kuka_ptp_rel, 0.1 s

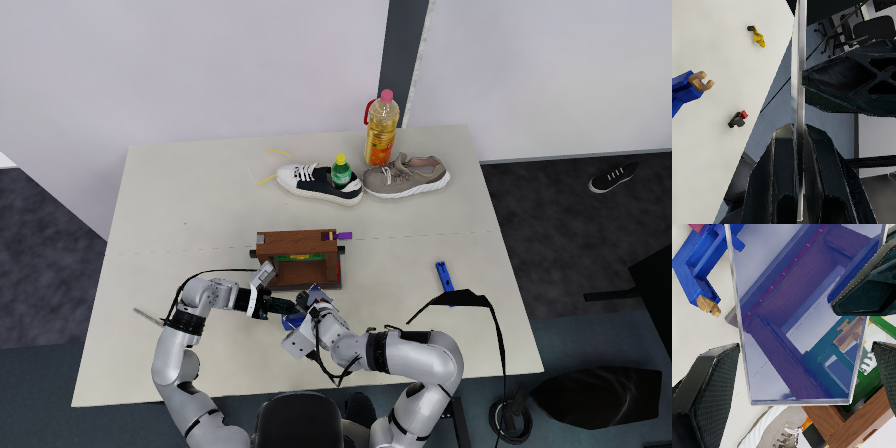R joints -137 -55 104 -34 38 40 37, 280 -6 206, 51 24 -83, 52 68 51, 66. L joints -77 55 -50 26 -95 76 -50, 277 30 201, -12 -94 -33, -50 -23 84, 4. Camera 36 -40 1035, 47 -3 -88, -5 -100 1

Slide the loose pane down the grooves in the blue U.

R: PTP_REL {A1 0.10, A2 0.07, A3 -0.06, A4 -0.02, A5 -0.06, A6 -0.06, A7 -0.18}
R: GRIP(66.3)
L: PTP_REL {A1 0.00, A2 0.00, A3 0.00, A4 0.00, A5 0.00, A6 -0.06, A7 0.00}
L: GRIP(0.0)
